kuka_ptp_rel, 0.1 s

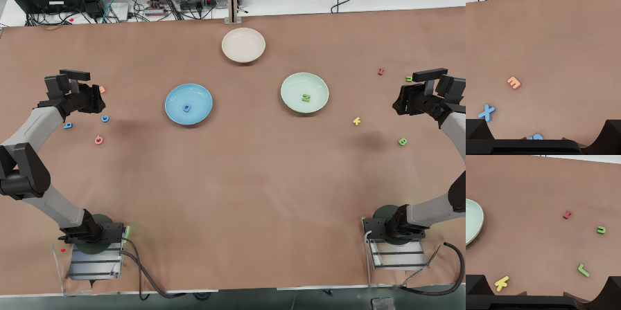R joints -12 91 65 -17 -14 -15, 416 -583 142, 74 10 -66, 15 -99 3, 49. L joints 6 105 76 -17 11 12, 469 547 107, 70 -12 -71, -18 -98 -1, 47. Camera -106 6 1023, 36 2 -93, -1 -100 -3

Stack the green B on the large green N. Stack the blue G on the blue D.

R: PTP_REL {A1 -3.00, A2 -2.35, A3 -3.18, A4 -0.17, A5 -1.16, A6 -1.65}
R: GRIP(50.2)
L: PTP_REL {A1 0.62, A2 0.49, A3 -1.71, A4 1.98, A5 0.20, A6 0.11}
L: GRIP(46.8)
